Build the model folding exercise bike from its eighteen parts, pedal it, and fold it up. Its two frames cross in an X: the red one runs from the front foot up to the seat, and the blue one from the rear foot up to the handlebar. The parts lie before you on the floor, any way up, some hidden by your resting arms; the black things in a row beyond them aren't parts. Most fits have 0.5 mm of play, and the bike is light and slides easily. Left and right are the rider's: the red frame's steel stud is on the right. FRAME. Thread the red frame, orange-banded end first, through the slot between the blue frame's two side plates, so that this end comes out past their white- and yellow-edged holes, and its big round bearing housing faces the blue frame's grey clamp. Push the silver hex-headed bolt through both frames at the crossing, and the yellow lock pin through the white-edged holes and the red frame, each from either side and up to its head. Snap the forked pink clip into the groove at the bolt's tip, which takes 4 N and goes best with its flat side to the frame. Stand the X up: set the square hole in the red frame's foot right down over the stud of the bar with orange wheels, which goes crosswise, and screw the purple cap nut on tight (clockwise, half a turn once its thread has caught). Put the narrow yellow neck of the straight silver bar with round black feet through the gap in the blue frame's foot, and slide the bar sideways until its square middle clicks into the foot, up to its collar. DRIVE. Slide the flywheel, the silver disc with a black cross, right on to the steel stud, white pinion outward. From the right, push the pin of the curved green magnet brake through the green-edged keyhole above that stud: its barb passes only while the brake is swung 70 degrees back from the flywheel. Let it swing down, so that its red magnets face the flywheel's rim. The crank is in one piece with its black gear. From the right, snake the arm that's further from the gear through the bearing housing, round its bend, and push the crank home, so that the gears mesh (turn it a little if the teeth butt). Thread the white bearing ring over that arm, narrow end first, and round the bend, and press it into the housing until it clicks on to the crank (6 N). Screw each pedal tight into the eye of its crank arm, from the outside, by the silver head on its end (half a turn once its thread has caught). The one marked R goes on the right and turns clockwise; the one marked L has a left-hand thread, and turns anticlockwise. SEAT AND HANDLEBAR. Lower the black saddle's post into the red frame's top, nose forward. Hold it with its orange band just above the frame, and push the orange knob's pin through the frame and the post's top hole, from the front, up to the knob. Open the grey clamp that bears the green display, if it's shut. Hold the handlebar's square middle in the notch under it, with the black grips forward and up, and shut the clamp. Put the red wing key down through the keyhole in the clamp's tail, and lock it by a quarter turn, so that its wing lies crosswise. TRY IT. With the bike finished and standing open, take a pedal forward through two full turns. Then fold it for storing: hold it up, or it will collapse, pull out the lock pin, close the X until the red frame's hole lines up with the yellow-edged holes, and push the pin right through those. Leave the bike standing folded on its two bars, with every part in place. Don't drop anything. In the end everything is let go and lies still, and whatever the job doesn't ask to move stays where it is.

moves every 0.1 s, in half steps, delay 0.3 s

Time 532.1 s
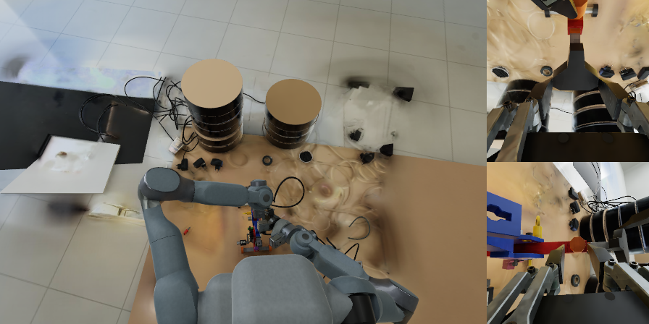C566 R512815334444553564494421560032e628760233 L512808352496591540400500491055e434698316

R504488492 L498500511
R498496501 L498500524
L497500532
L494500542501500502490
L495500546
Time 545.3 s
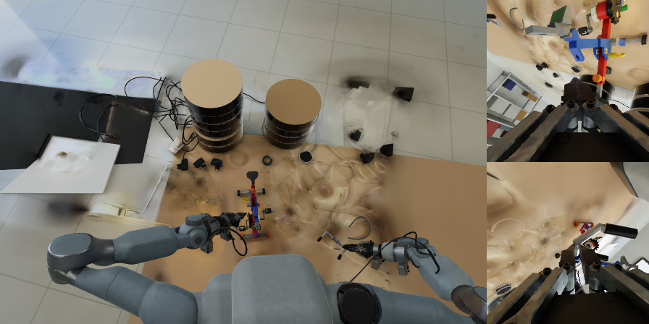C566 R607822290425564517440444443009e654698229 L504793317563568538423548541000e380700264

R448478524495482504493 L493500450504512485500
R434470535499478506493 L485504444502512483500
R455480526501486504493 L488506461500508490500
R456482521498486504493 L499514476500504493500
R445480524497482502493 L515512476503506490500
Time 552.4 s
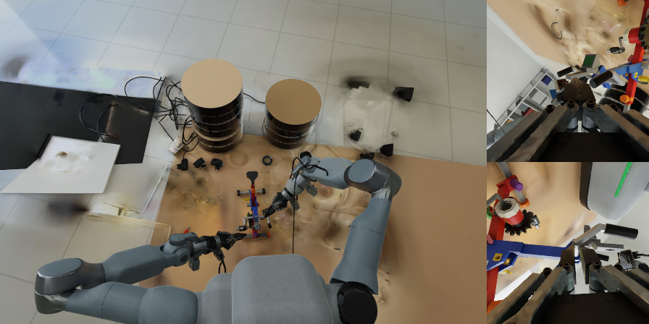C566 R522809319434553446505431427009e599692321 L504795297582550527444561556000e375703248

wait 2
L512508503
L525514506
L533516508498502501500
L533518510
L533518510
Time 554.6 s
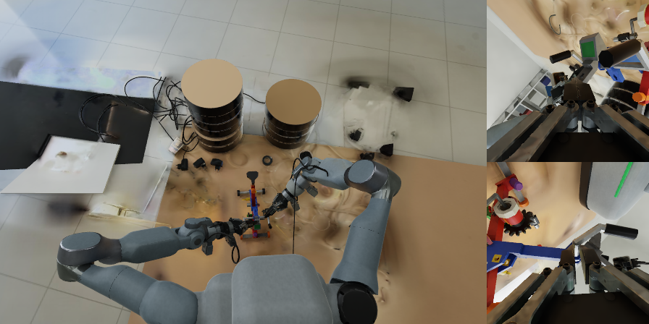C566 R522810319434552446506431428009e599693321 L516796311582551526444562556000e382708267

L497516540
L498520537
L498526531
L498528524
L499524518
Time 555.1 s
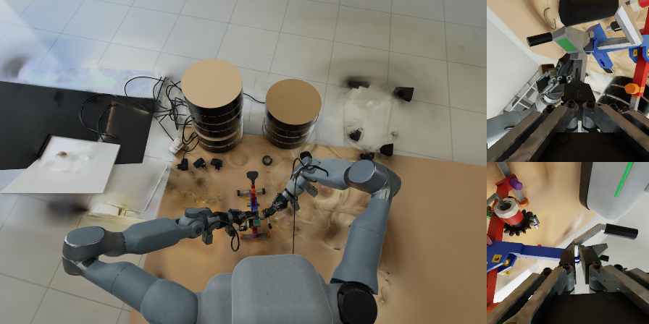C566 R522810319434552446506431428009e599693321 L515798321582550526444561556000e384709271

L498520514
L500516510
L502514509
L502512506
L502514506
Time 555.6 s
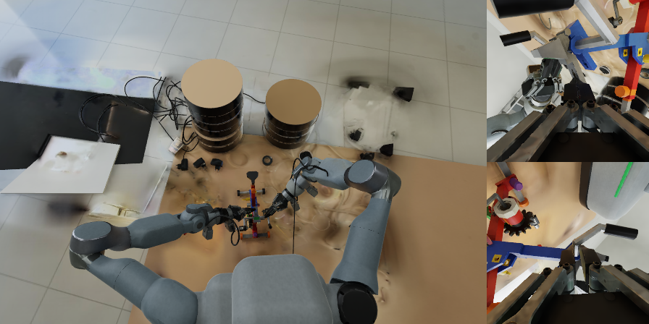C566 R522810319434552446506431428009e599693321 L514804326582551526444561556000e386711275

L501514504
L502512503
L503506500
hold
hold
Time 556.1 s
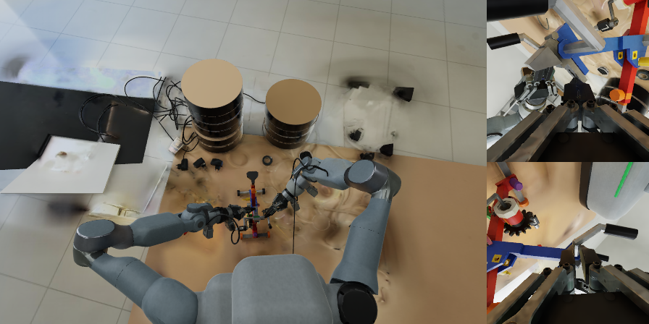C566 R522810319434552446506431428009e599693321 L514807327582551526444561556000e387713276

hold
L480490493
L459478486
L448468484500500500528
L454464485500500500528
L474476492500500500521
L495488496502500499506
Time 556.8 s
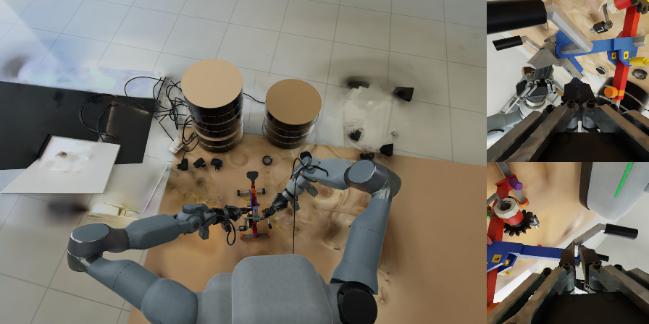C566 R522810319434552446506431428009e599693321 L509805326582551526444561556002e384711273

L503494498
L502496499
hold
L502496499
hold
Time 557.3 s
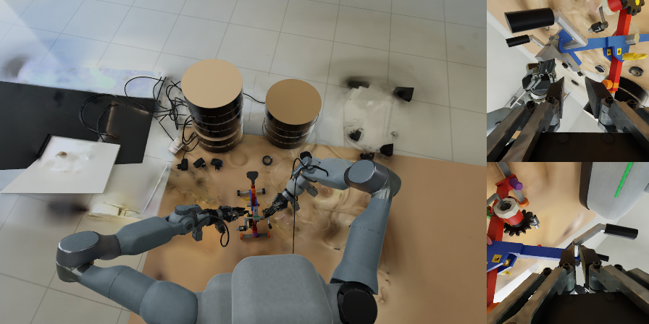C566 R522810319434552446506431428009e599693321 L504801324582551527444561556026e381708266

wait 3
L483518510502498503500e500504497
L436568531511490512500e498518487
L366632548519480526500e495534474
L300684537523476538500e492544459
L255704504525480546500e492546449
L339632486513488530500e495528466
L332622453511492532500e495524464
L299626426519502538500e495526454
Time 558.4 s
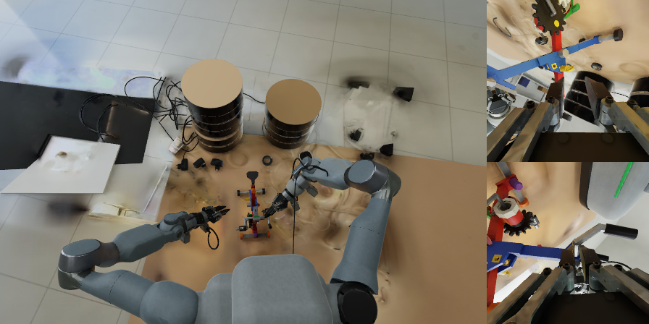C566 R522810319434552446506431428009e599693321 L476828332567559545428538558026e380713261

L339602426504500529500e496516465
L361578419502502526500e496510468
L377558423509510526500e497512470
L386558415501506522500e497508472
L448524464500502510500e499502488
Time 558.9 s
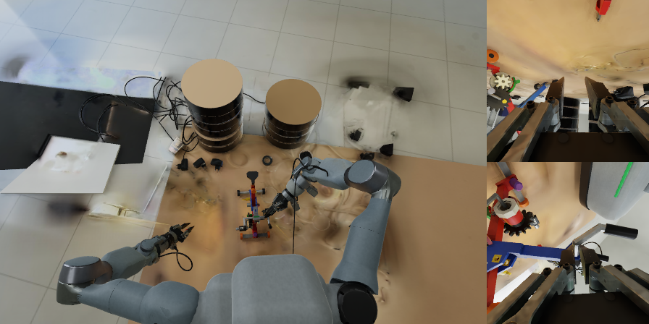C566 R522810319434552446506431428009e599693321 L434856318549569553420510560026e379719251

L490504500
L499500506
L501500504
hold
hold
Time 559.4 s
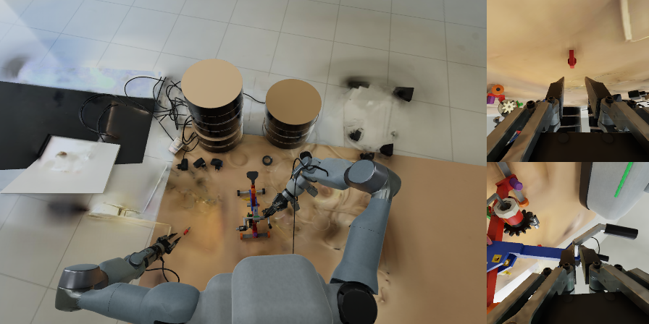C566 R522810319434552446506431428009e599693321 L418864307543573553422500563026e378721247

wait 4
L506522501499494498492
L510542503499488498492
L510532497497494500495
L508526501497498500500
L506528511500496500500
L513528510
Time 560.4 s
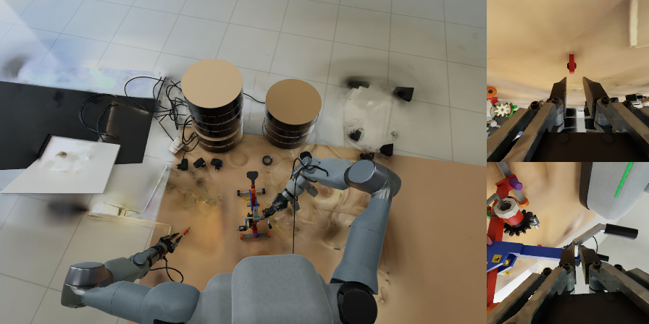C566 R522810319434552446506431428009e599693321 L420869308541573555420501559020e380725249

L505518504e506520491
L502512506e503516488
L502512506
L505514506
L504512505
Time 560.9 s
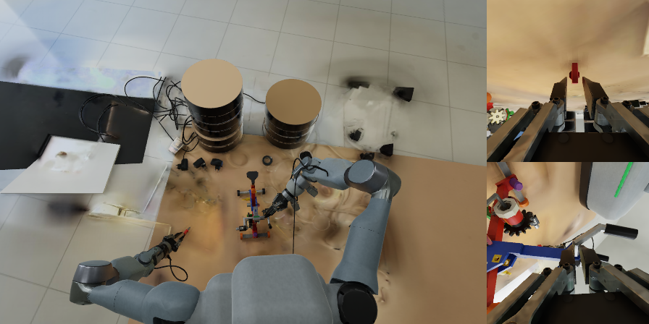C566 R522810319434552446506431428009e599693321 L422874310540573555419501558020e382731250

L502510503
L504512502
L504510502e503510490
L503506500e502508486
hold
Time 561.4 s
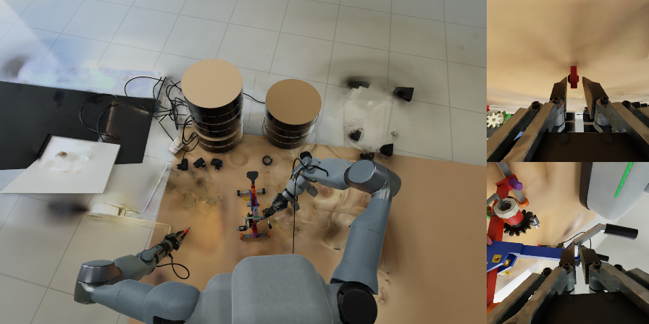C566 R522810319434552446506431428009e599693321 L423877313540573556419501558020e384733250

L498502497
L498502494498500501480
L499502496498500501480
L500500497500500500489
L498500497500500500493
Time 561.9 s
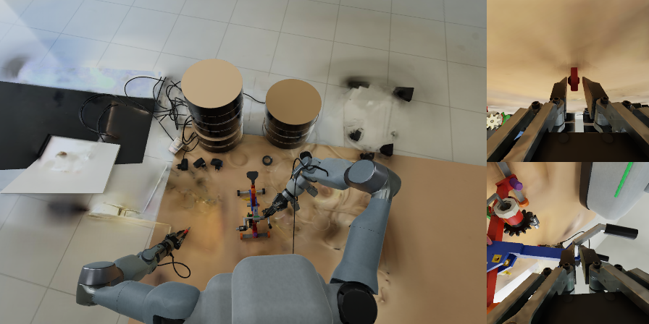C566 R522810319434552446506431428009e599693321 L423878313540573556418501558015e384735249

L498500497500500500493
L499500498500500500493
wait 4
L499454498
L499406498
L529394506490494500493
L566404511480490503493
L602408519474488502493
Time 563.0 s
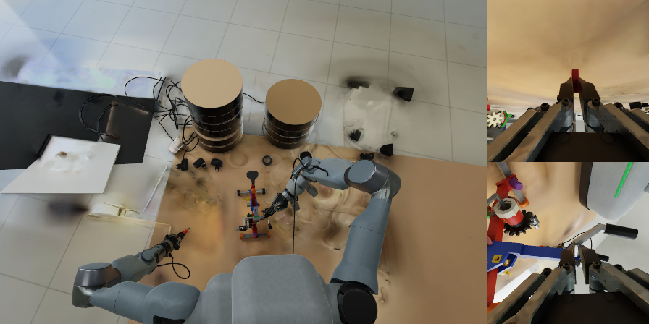C566 R522810319434552446506431428009e599693321 L423872312539574555418500558007e382731248

L607412522472486503493
L611414521472488503493
L608414521471488504493
L604416522472488506493
L608416524474488505493
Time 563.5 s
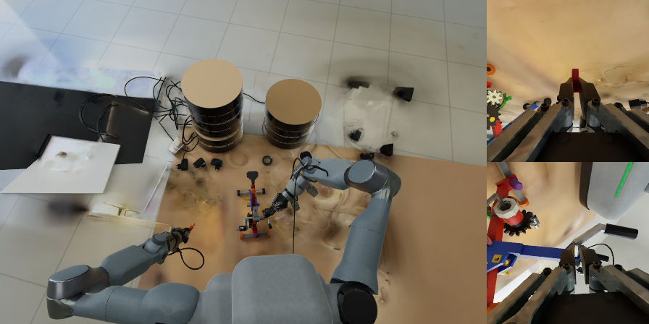C566 R522810319434552446506431428009e599693321 L437852313528587540412507546007e377715245

L602418523472488506493
L601420524472490506493
L598420527473488508493
L592422526473488508493e559500628
L590422527473488508493e569476638
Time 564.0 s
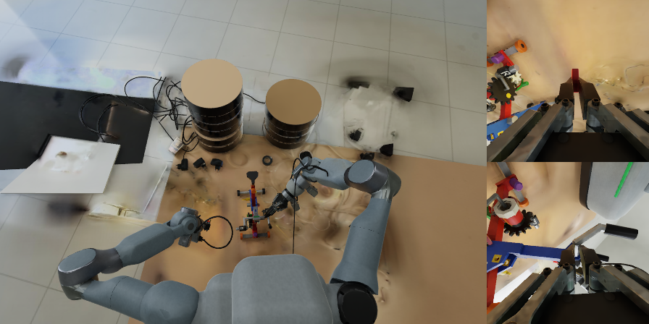C566 R522810319434552446506431428009e599693321 L460834316517598515405512530007e381720258

L580426530471486512493
L583428527471486512493
L582428529473484510493e594438615
L582428526472484509493e599422605
L574430532471486512493
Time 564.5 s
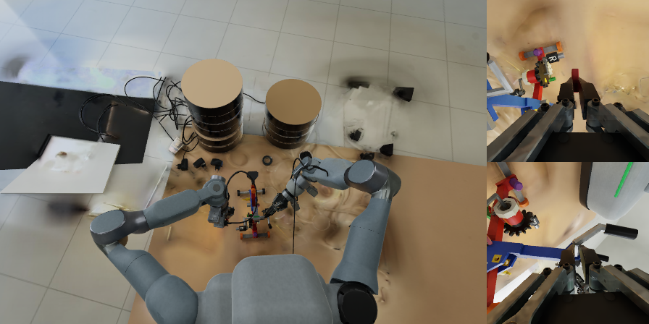C566 R522810319434552446506431428009e599693321 L484814318509599487402511514007e398720289

L577432532471484512493
L582432529471482512493e619426565
L554468522482488509493e588430544
L513504528496494508493
L500518510497496502493
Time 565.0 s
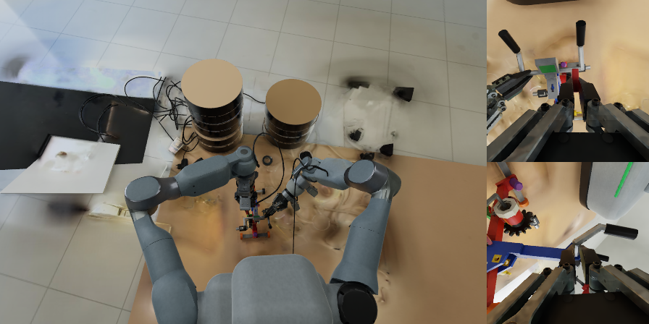C566 R522810319434552446506431428009e599693321 L507796321505591458400505498007e423707311

L510512503496498501493e526476508
L512512499e533464510
L505512506498500504493
L504510505
L505508504
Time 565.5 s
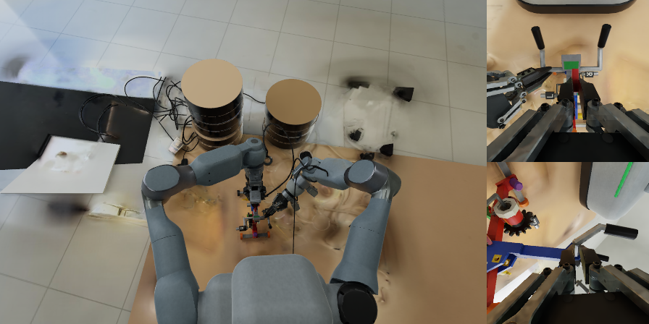C566 R522810319434552446506431428009e599693321 L513795324505588452400502493007e436699317

L502504499e512480503
Le511478502
L497500502
hold
hold
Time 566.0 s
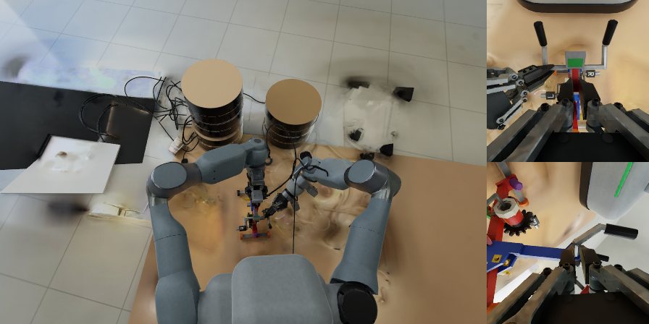C566 R522810319434552446506431428009e599693321 L515797324504587451400500493007e440696318

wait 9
L500502500
L499504498
L499504498
L499506498e506486501
L499508498e506484501
L496506501
L496504501
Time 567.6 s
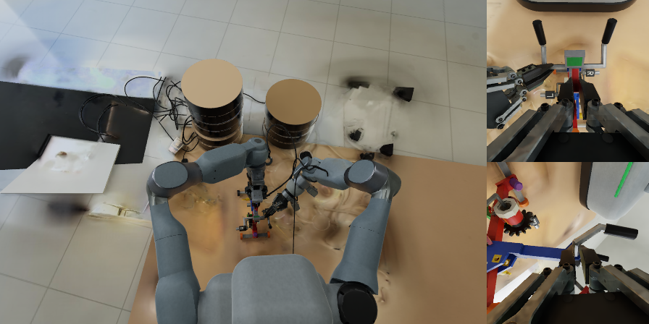C566 R522810319434552446506431428009e599693321 L515797324504587451400501493007e441694319

L499506498502498499493
L499506498
L496506498
L497506500
L497508500e506496501
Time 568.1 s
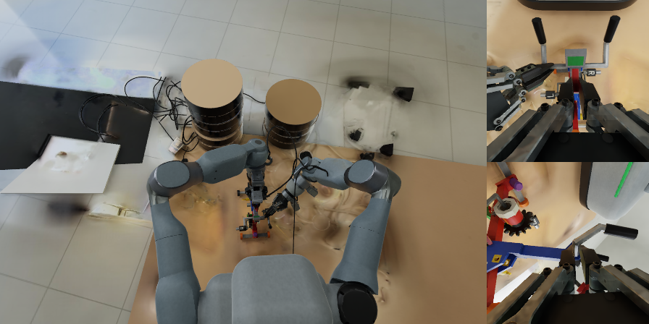C566 R522810319434552446506431428009e599693321 L515799324504588452400501493007e442693319

L497508500e507496502
L498506501
L500506500
L500506500
L500508500
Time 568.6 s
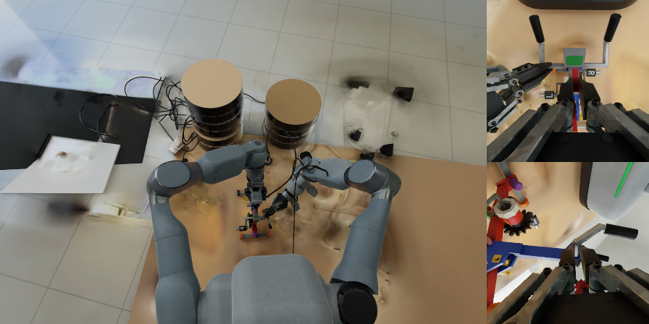C566 R523810319434552446506431428009e599693321 L514800324505588452400501492007e442692319

L500508500
L500506500
hold
hold
hold
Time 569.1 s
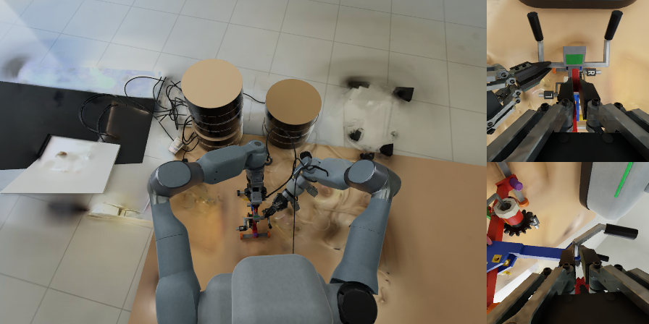C566 R523810319434552446506431428009e599693321 L514801324504588452400501492007e442693319

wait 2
L500506500
L500512500
L500514500
L500514500
L500514500
L500512500
L500506500
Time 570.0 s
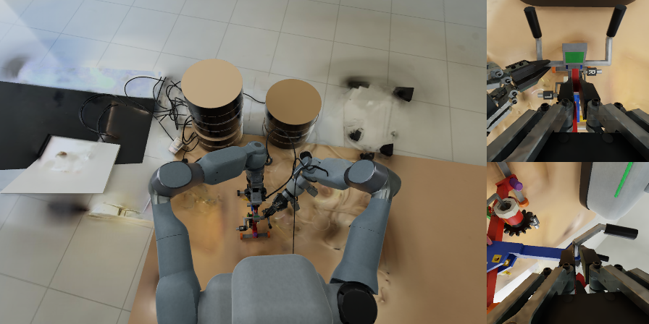C566 R523810319434552446506431428009e599693321 L514804324504588452400501492007e443694319

hold
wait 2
L500502500501494502493
L500502500501488502493
L500502500500478500493
L500500500500470500493
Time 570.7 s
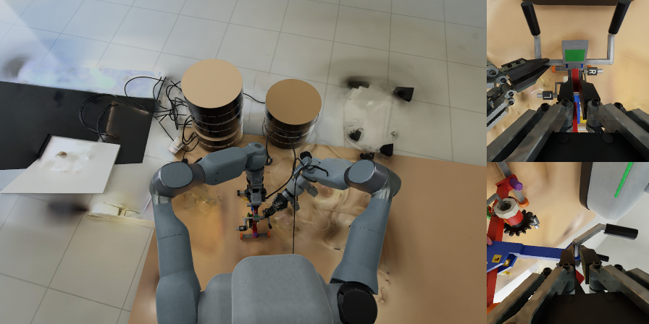C566 R523810319434552446506431428009e599693321 L514805324504588452400501492007e442695319

L500500500500466500493
L500502500499464498493
L500502500500464497493
L500500500502464499493
L499500498500464500493
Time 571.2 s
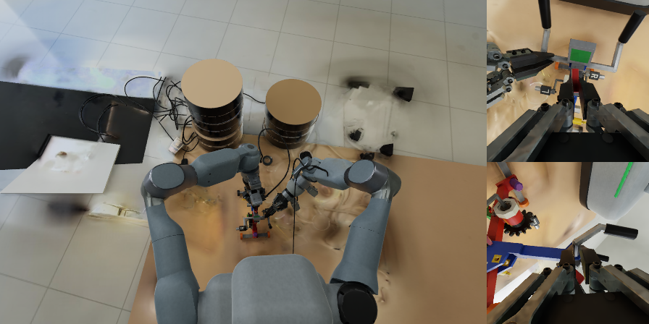C566 R523810319434552446506431428009e599693321 L515805325515588454405500469007e436695317

L499502498500462500493
L500502500500462500493e449510476
L499500498502462499493e449512476
L499500498500462497493
L499500498499462498493
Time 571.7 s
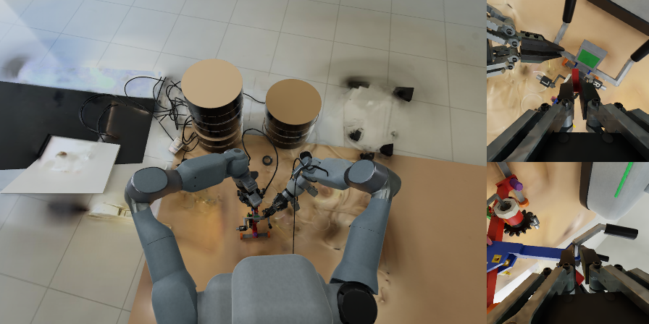C566 R523810319434552446506431428009e599693321 L515805325530588462420500439007e425694313

L500502497500462500493
L500502497500464500493
L499500498500464500493
L499500498500462500493
L499500498502464499493e460524470
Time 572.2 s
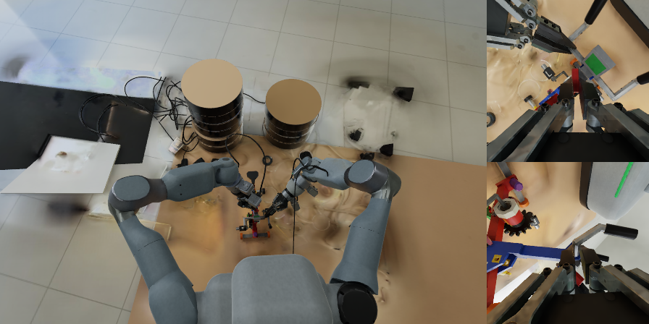C566 R523810319434552446506431428009e599693321 L515805326541587475446501416007e413696306

L499502498502466499493e463524470
L500500497499464498493
L499500498500464500493
L499502498500466500493
L500500497500468500493
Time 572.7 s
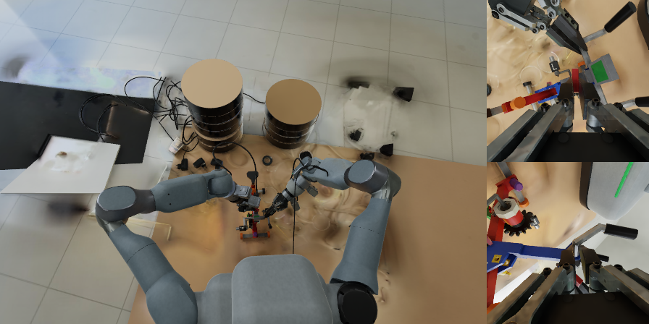C566 R523810319434552446506431428009e599693321 L515805326548587490477501403007e404700300

L500500497500476500493e491496492
L500500497502484499493e497484500
L496502498500494500493
hold
hold
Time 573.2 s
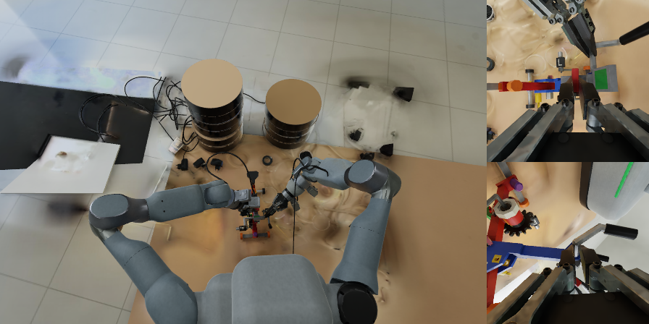C566 R523810319434552446506431428009e599693321 L515805327549587503505501400007e400703295

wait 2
L499500498
L500498500
L500498500500498500514
L500498500500498500513e505484506
L500498500500500500510e505484506
L503496500
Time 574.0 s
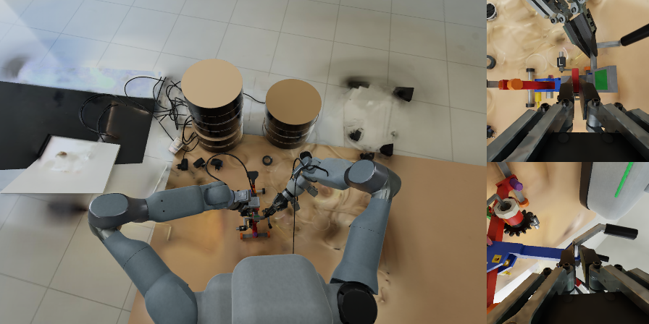C566 R523810319434552446505431428009e599693321 L514805327549587504506501400008e400701295

L503496500
L503496500
L503496500
R500500500498500501514 L503496500
R500500500498500501513 L503496500
R500500500498500501510 L503496500
L503496500
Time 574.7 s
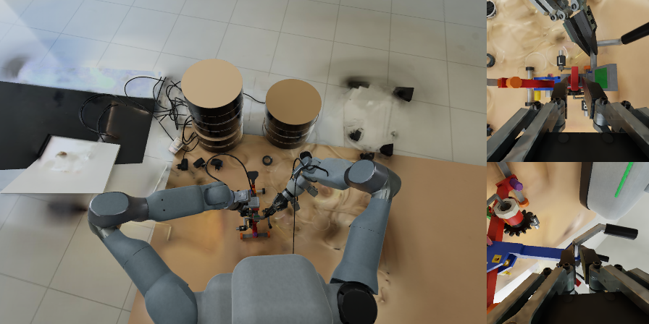C566 R523810319434552446505431428009e599693321 L514806326549587504507501400018e400700296

R498496501
R498496501
R497496500
R518482514501500502500
R540466530
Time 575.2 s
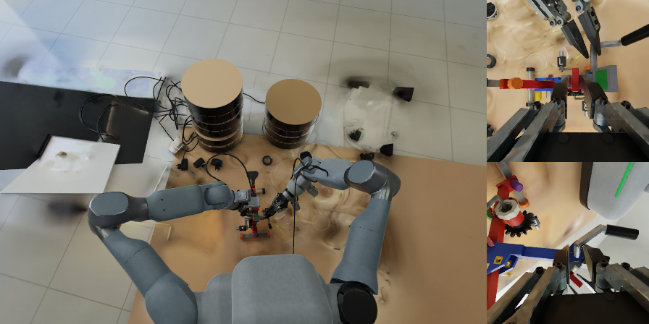C566 R523810319433551446505431428020e600694320 L514805327549587504507501400018e400699296

R552460543504500502500
R558474534518500504510 Le512468513
R561484522532500509510 Le516462515
R560486507534502509507 L494502502
R553488500533502510500 L496504501
R548488497534500512500
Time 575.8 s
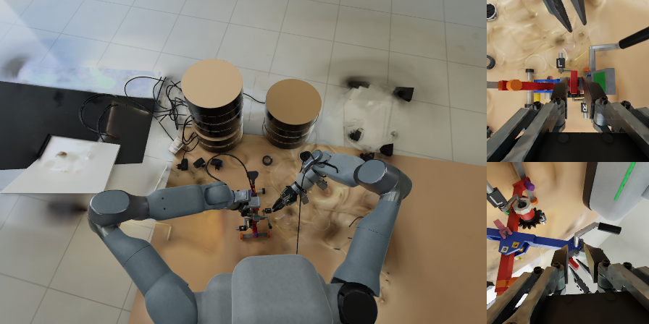C566 R533804326432554451508438422025e606689317 L515805326550587504507501400018e401697297

R548492497534500512500 Le513474510
R539494496533500510500 Le517468512
R532496496533502510500 L495502504
R516500495534502512500e564510439 L497502502
R508506494533500510500e565524436
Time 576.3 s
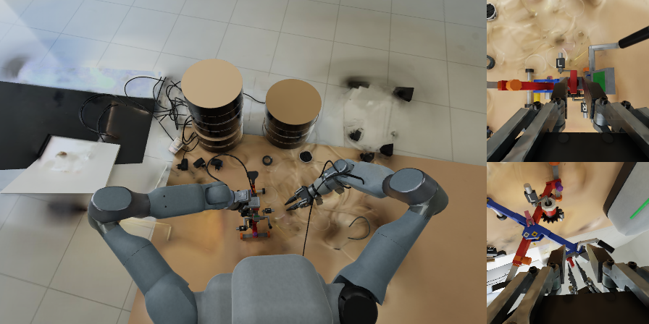C566 R547803328427561470512469406030e622681305 L515805326550587504507500400018e403693299

R489504496532500513500 Le512480509
R480506497534500515500 Le514476509
R474514492532500513500e539542456 L496502501
R468520491533500510500e538552457
R451522492532502513500
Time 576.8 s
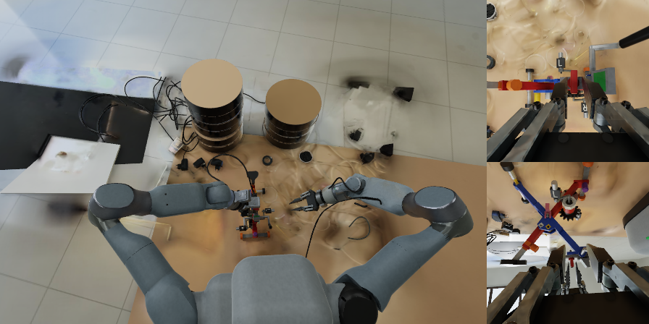C566 R550805329421561491513502401030e635684292 L515805326549587504507501400018e405689300

R437524490532500513500
R435530484531500512500 Le512482506
R434530485531500512500e489558516 Le513480508
R434532485531500512500e477558530
R439532488528500511500
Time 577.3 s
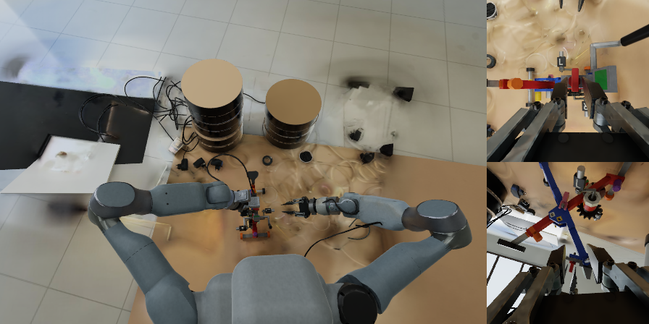C566 R540811330415552511510535407030e639695288 L514805327549587504507501400018e406688300

R457526490518498507500
R474528489507496500500
R479524498
R477520502503500498500 Le509486506
R478514504e455504536 Le511486504
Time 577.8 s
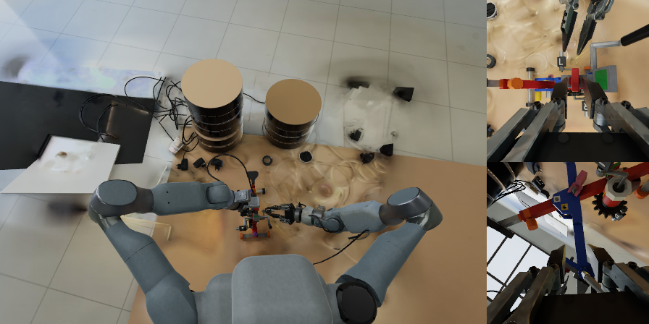C566 R525817329411540523505557418030e628703301 L514805327549587504507501400018e408685301

R480510503503500500500e448498541
R487512500
R493512500502498499500
R491510502e465502524
R487508502e456500528
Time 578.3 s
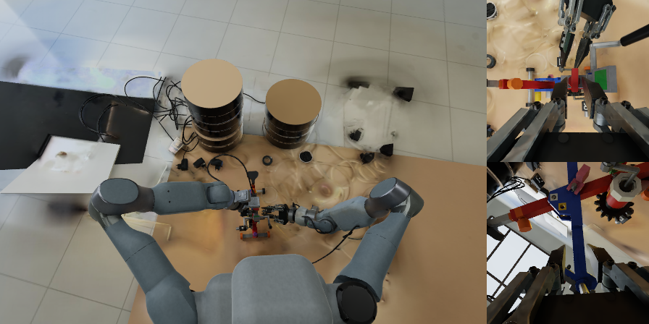C566 R519820329411539523505560420030e618705310 L514805327549587504507501400018e409683302

R490510500502498499500
R498506501
R502504499e489500506 Le505492504
Re489498506 Le505492504
R502504499
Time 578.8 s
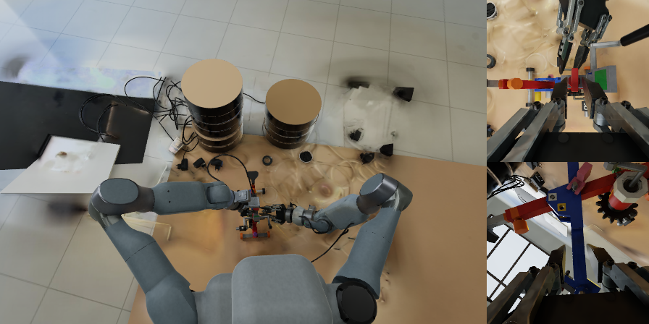C566 R517822330411539524506561421030e612705314 L514805327549587504507501400018e409683302

hold
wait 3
R491506502
R482510503
R478510501
R482508503e458502521
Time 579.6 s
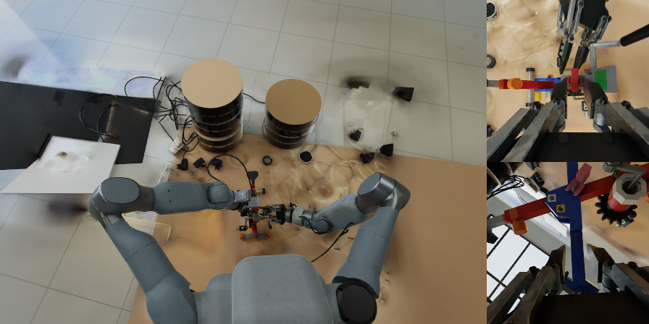C566 R517822330411539524506561421030e610706315 L514805327549587504507501400018e409682302

R485508504e454498522
R492508499
R494506502
R490506503
R490506503e471500512
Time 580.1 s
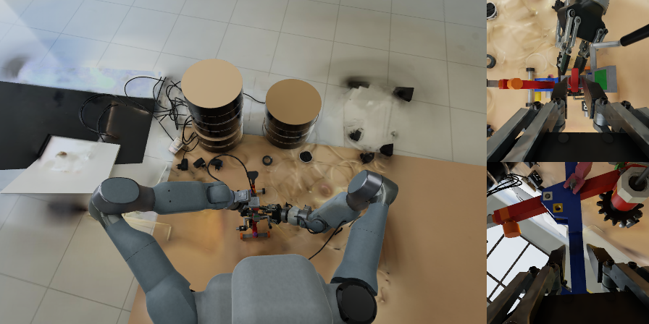C566 R512824331411539523506561421030e603707319 L514805327549587504507501400018e409682302

R491504502e470496513
hold
hold
R502498503500500500471
R500498503500500500471
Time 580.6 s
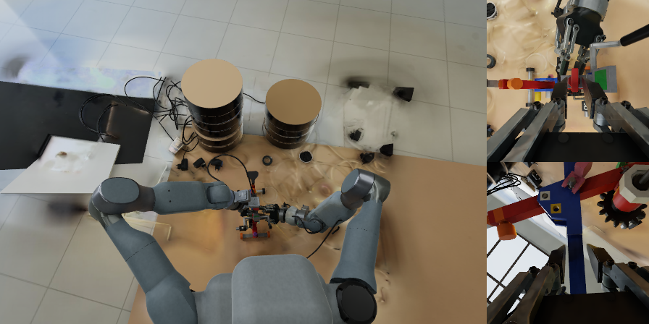C566 R510825331411539523506561421030e598707320 L514805327549587504507501400018e409682302

R501500502499500498481
R500500500499500498483
R500500500502500499483
R502502499502500499483
hold
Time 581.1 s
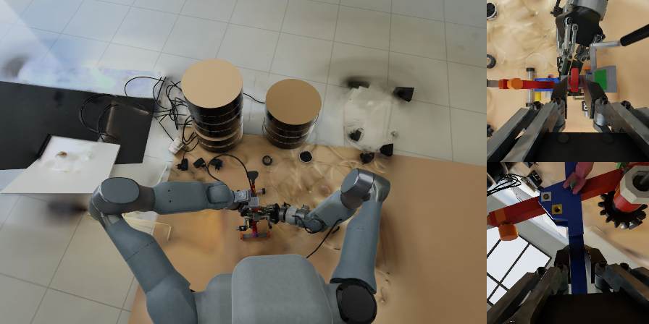C566 R510825331411539523506561421018e598707321 L514805327549587504507501400018e409682302

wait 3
L476458498
L452416496499500498500
L440436493486496488519
L437478482474494479519
L439530486477494482512
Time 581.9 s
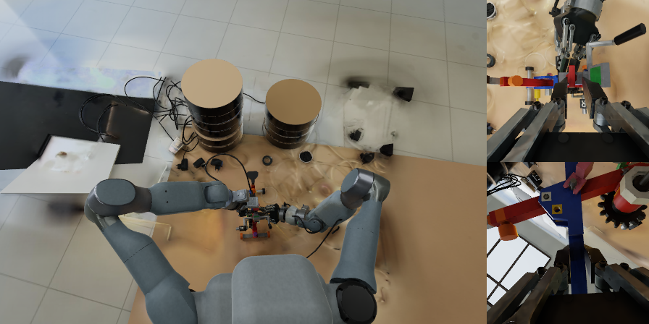C566 R510825331411540523506561421018e598707321 L511800326549587503506500400018e407681299

L452556493483494488500
L460570487483494490500e482560493
L471548494490496493500e485546494
L479548496492496493500
L480558497491498492500
